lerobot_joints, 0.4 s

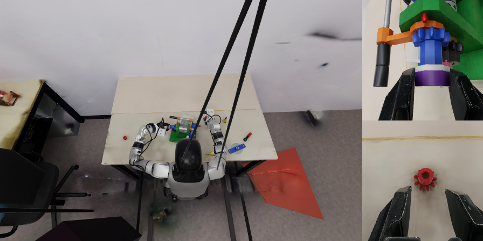R joints -53 -27 13 24 49 56 -21, 442 -157 53, 71 4 -70, 5 -100 0, 33. L joints -31 62 -12 5 -10 -26 -61, 319 129 145, 39 -77 -50, -70 11 -71, 28. Camera -179 24 1119, 49 2 -87, 1 -100 -1
{"right_j1.pos": -53.4, "right_j2.pos": -27.0, "right_j3.pos": 13.0, "right_j4.pos": 24.0, "right_j5.pos": 49.1, "right_j6.pos": 56.1, "right_j7.pos": -21.4, "right_grip.pos": 40, "left_j1.pos": -30.7, "left_j2.pos": 62.0, "left_j3.pos": -12.3, "left_j4.pos": 4.9, "left_j5.pos": -10.5, "left_j6.pos": -25.5, "left_j7.pos": -60.8, "left_grip.pos": 35}

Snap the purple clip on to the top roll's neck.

{"right_j1.pos": -53.4, "right_j2.pos": -27.0, "right_j3.pos": 13.0, "right_j4.pos": 24.0, "right_j5.pos": 49.1, "right_j6.pos": 56.1, "right_j7.pos": -21.4, "right_grip.pos": 40, "left_j1.pos": -32.9, "left_j2.pos": 59.5, "left_j3.pos": -14.0, "left_j4.pos": 9.3, "left_j5.pos": -8.4, "left_j6.pos": -28.0, "left_j7.pos": -60.9, "left_grip.pos": 0}
